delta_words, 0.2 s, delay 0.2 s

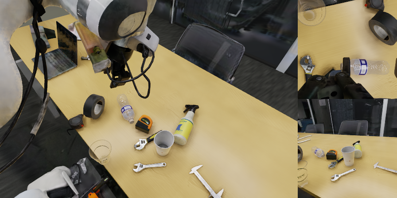R -125 383 432, -36 93 11, -44 -28 85, 52. Camera 805, 0 75 67, 100 0 0

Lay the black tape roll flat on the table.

R left 19 down 65 away 35 tipaway 4 cw 7 tipleft 12 close 1
